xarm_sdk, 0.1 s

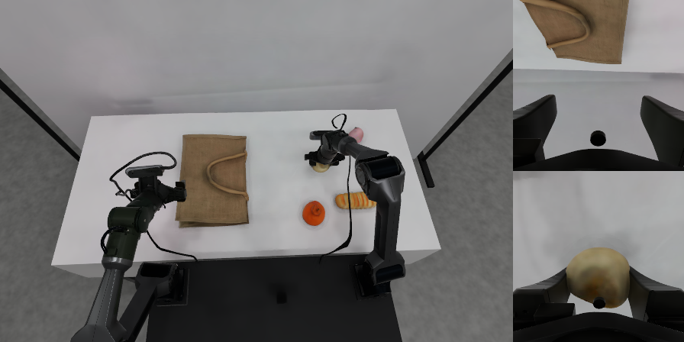R 429 -213 64, 16 1 -99, 1 100 2, 57. L 229 284 324, 71 -8 -70, 5 100 -6, 81. Camera -144 33 1092, 47 0 -88, -2 -100 -1
right.set_servo_cartesian([428.9, -213.2, 64.1, 179.1, 9.4, 179.4])
right.set_gripper_position(488)
left.set_servo_cartesian([229.2, 284.2, 324.0, -175.0, 45.4, -179.6])
left.set_gripper_position(693)

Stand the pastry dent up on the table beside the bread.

right.set_servo_cartesian([416.2, -256.4, 67.1, 178.6, 10.3, 174.3])
right.set_gripper_position(136)
left.set_servo_cartesian([291.5, 270.5, 304.6, -175.4, 42.0, -181.3])
left.set_gripper_position(625)
